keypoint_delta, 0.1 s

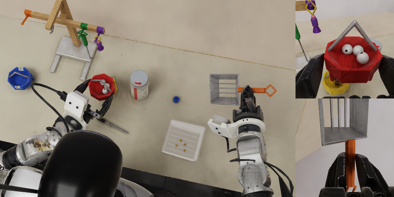R 239 773 307, 13 27 95, -44 -84 30, 12. L -121 841 340, 51 17 85, 86 2 -52, 64. Camera 992, 0 94 35, 100 0 0

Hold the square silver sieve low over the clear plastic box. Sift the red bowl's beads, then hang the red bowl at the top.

R500499500495488504506508496 L453479523440494540505496488
